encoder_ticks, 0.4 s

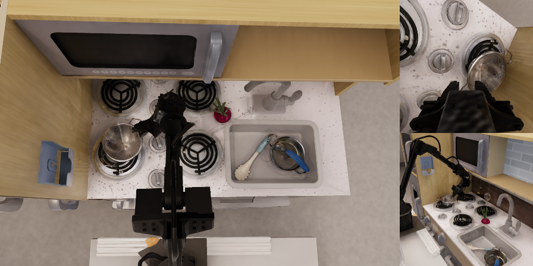R joints 1 26 12 28 63 142, 328 70 155, -15 40 -90, -34 84 43, 25. Camera 149 2 917, 22 -7 -97, -1 -100 7
2063,2346,2182,2365,2763,3668,25

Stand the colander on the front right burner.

2094,2393,2192,2385,2709,3665,27
